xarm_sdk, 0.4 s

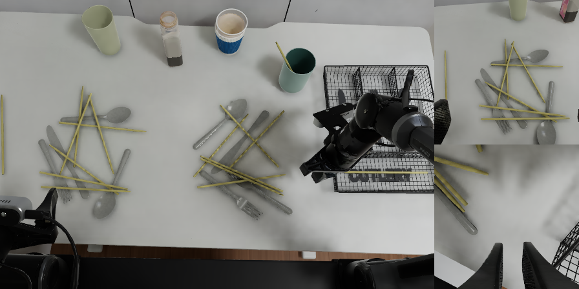R 208 -234 81, -22 19 -96, 37 -89 -26, 14. L 114 298 266, 83 0 -56, -2 -100 -4, 100. Camera -1 -1 845, 33 -1 -94, 1 -100 2
right.set_servo_cartesian([207.6, -233.8, 80.6, -164.7, 7.4, 24.6])
right.set_gripper_position(123)
left.set_servo_cartesian([113.8, 297.9, 266.3, -176.4, -55.7, -4.2])
left.set_gripper_position(850)

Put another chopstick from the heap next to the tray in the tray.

right.set_servo_cartesian([203.8, -191.2, 81.6, -161.6, 5.2, 46.7])
right.set_gripper_position(120)
